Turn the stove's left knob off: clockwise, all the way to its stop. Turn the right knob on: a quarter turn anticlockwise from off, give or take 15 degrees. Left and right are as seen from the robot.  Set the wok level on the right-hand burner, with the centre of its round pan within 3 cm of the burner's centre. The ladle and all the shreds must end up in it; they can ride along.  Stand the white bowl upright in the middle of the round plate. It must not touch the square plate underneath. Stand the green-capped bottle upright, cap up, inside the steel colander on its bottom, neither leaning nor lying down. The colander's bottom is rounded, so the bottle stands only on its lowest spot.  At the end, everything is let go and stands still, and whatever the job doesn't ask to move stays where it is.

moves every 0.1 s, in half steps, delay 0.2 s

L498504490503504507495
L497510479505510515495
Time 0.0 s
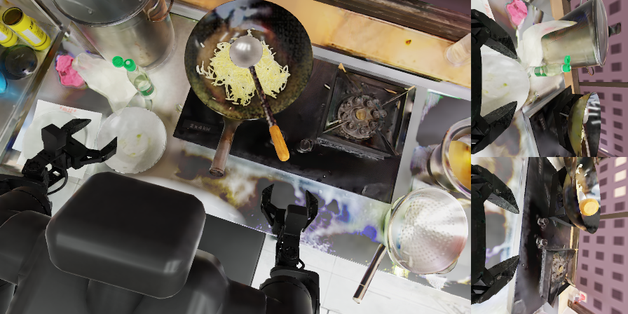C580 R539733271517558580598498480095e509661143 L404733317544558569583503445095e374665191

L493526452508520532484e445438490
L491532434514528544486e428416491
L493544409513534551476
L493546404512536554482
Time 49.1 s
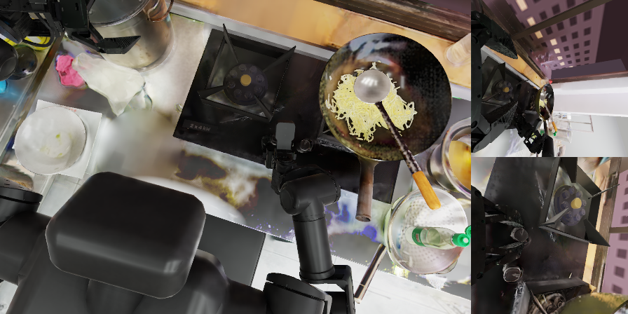C580 R533751310512580558598499481035e539689195 L453659357594529519516512402094e348655273

R501498502502542504500e433512511 Le500498500
R501498502501514502500e498500505 Le500498500
R503498501500528500500
R503498501500526500500e476504511 Le500500500
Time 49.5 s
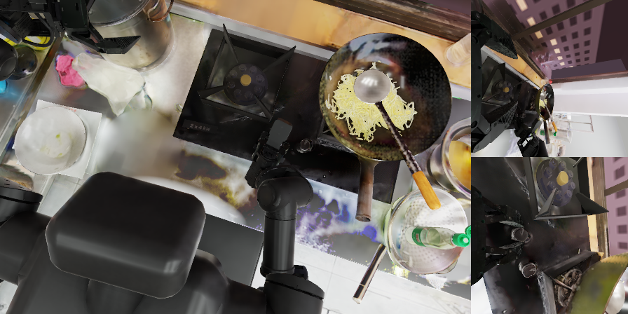C580 R533751309528580553588500453034e521694196 L453658357594529519516512402094e348655273

R499498503500512500500e509500505 Le500500500
R502498504e531498501 Le500500500
R503498503502526499500
R503498503502526499500e484502512 Le500500500
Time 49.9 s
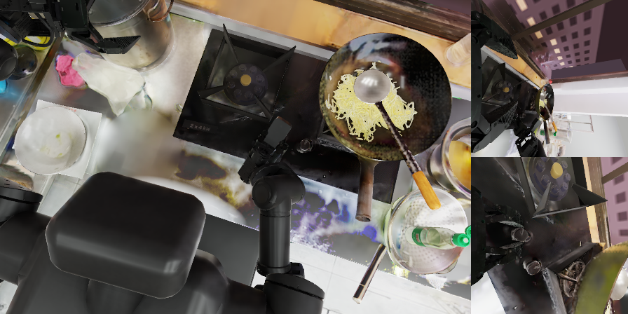C580 R533751309535581548582500442034e520694197 L453658357594529519516512402094e348655273

R499498503500512500500e510500508 Le500500500
R501498502500518500500
R502498504502516499500e497502512 Le500500500
R502498504500508500500e519500507 Le500500500
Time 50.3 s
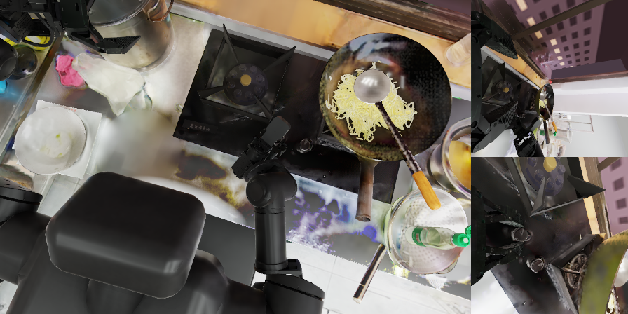C580 R534751309542580542571500430034e520694199 L453658357594529519516512402094e348655273

R503498503500518500500
R503498503502524499500
R501498502500522500500
R501498502500512500514e523500516
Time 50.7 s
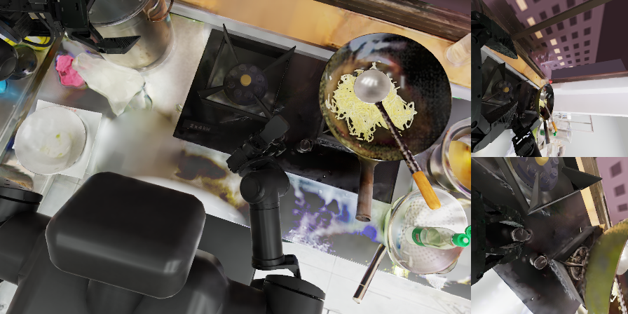C580 R534751309547580537562500421034e519694201 L453658357594529519516512402094e348655273

R499498503500504500514e543498511
R504498505501496497512
R503496505502498499505
R500498504
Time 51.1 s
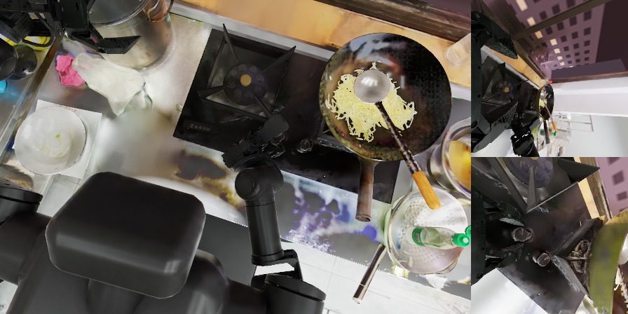C580 R534751309549580534558499418046e520694203 L453658357594529519516512402094e348655273

R498498505
R500498504
hold
hold
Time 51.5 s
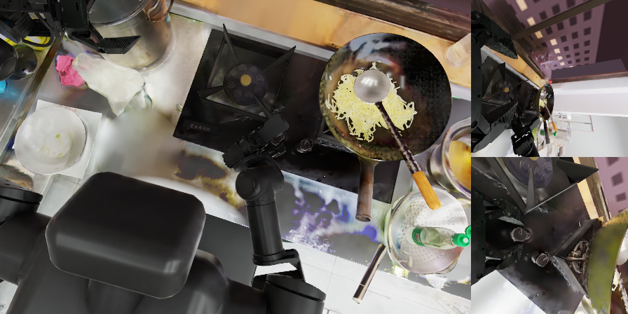C580 R534751309549580534558500418047e521694204 L453658357594529519516512402094e348655273

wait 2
R500482500
R500462500
R532458492
R563466484e552492485
R597484471e569488473
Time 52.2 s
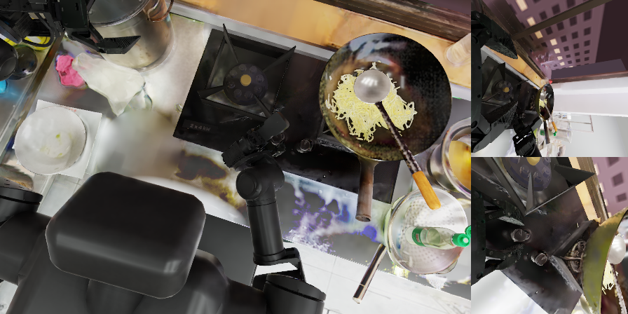C580 R535745309548580535559501419047e524694203 L453658357594529519516512402094e348655273

R613494468
R592518471497514499500
R562536476496528502500
R520544486495528504494
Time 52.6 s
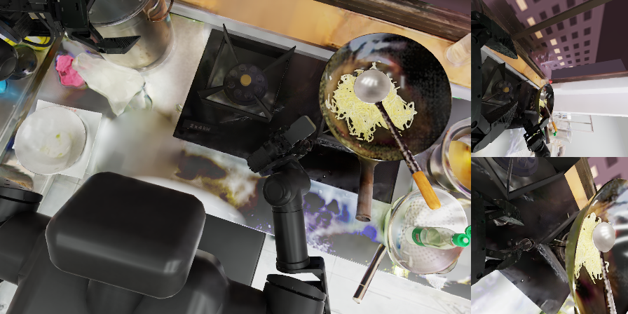C580 R554744304550580533555500417047e532692200 L453658357594529519516512402094e348655273

R504538494495524504494
R498518501499512503488
R498504501501504502488e504500505
R502500499500502500488e509498500
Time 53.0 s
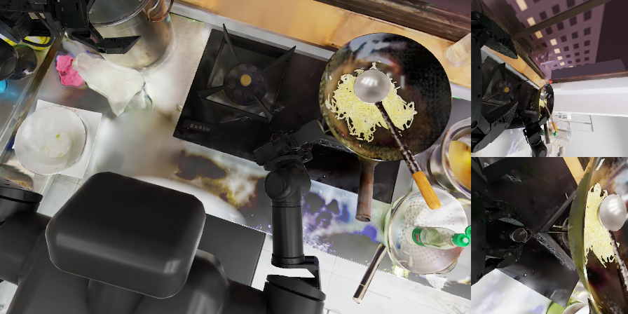C580 R556751303552582524542500409041e529693202 L453658357594529519516512402094e348655273

R501500502500500500488
R499500503500498500488
R499500503500498500494
R499500503500498500494
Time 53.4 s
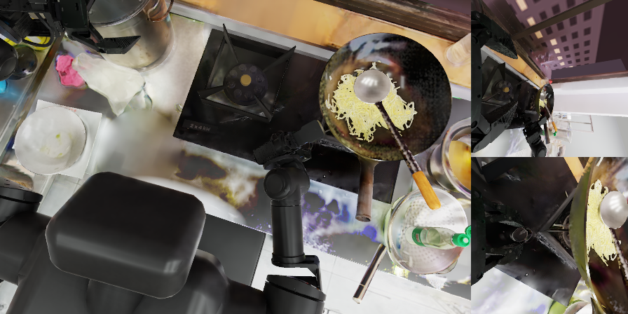C580 R557751302552582523541500409035e529693202 L453658357594529519516512402094e348655273

R499500503500498500494
R499500503500500500504
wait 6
R499500503500488500500
R497500503500476500500
R498500505501460502500
